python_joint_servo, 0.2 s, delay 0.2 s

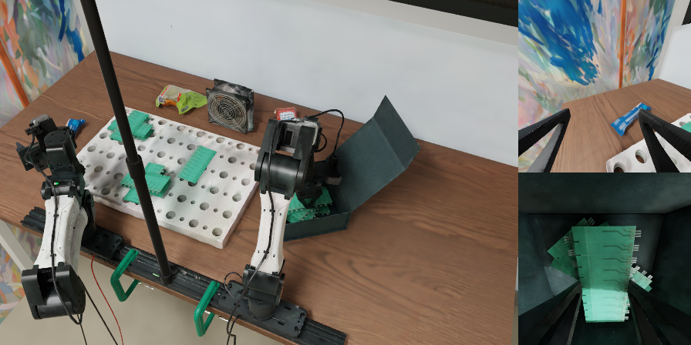R joints 7 112 73 -52 7 60, 343 -233 51, 1 -13 -99, -80 -60 7, 59. L joints 32 1 3 -7 -37 0, 121 445 207, 36 93 -6, 93 -36 -6, 91. Camera -445 -429 1050, 61 26 -75, 40 -92 1
right.servo_j([0.126, 1.947, 1.282, -0.916, 0.130, 1.044])
right.gripper.move(0.059)
left.servo_j([0.565, 0.021, 0.055, -0.125, -0.644, 0.009])
left.gripper.move(0.091)

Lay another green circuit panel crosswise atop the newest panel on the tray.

right.servo_j([0.147, 1.894, 1.413, -1.109, 0.130, 1.065])
right.gripper.move(0.048)
